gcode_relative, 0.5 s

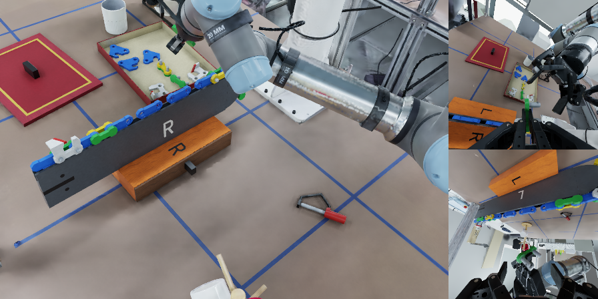R 406 -76 362, 47 79 -41, -88 47 -10, 86. L 431 -37 344, -28 -65 -71, -88 -11 45, 8. Camera 936 621 904, -47 -46 -75, -75 66 7

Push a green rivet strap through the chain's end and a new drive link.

T1 G91 G1 X2.4 Y-3.5 Z1.4 A1.1 B3.3 C4.9 S85.9
T2 G91 G1 X0.0 Y0.0 Z0.1 A-2.9 B-4.3 C-4.6 S0.1
